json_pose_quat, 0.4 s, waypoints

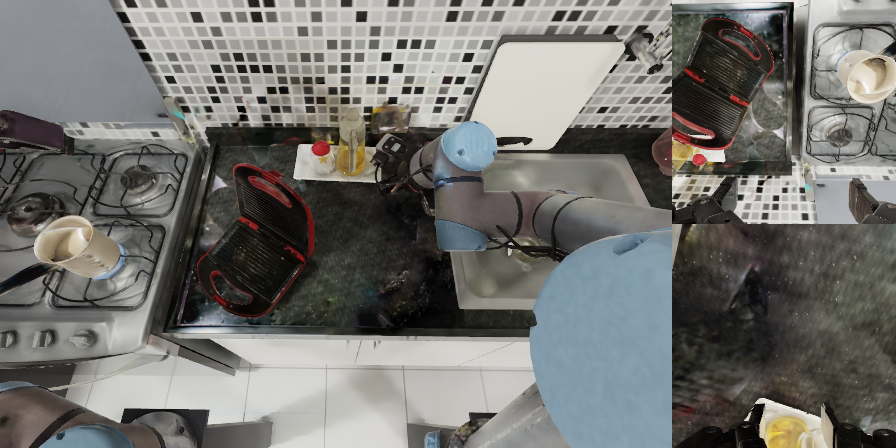R 545 -122 279, 39 25 -89, -42 90 7, 48. L 370 386 614, 48 -2 -88, 3 100 0, 88. Camera 74 -4 948, 48 1 -87, 1 -100 -1
{"right": {"position": [0.545, -0.122, 0.279], "rotation": [0.222, -0.202, 0.950, 0.085], "gripper": 0.048}, "left": {"position": [0.370, 0.386, 0.614], "rotation": [0.248, 0.016, 0.969, -0.004], "gripper": 0.088}}

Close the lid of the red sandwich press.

{"right": {"position": [0.447, 0.006, 0.347], "rotation": [0.294, -0.341, 0.882, 0.139]}}
